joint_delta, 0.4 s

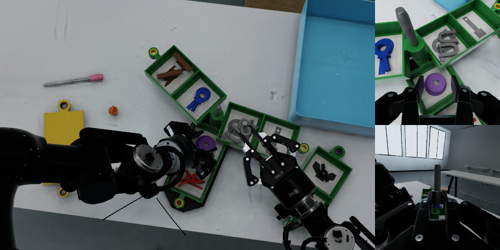R joints 11 -32 37 87 36 32 -2, 386 -102 184, 71 71 4, 70 -71 8, 21. L joints -81 8 21 -87 -112 8 -27, 383 -20 78, 41 -46 -79, -74 -68 1, 47. Camera 174 -2 1019, 25 3 -97, 11 -99 0

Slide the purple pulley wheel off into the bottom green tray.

R507409505630462302578479 L499501500499499501500500
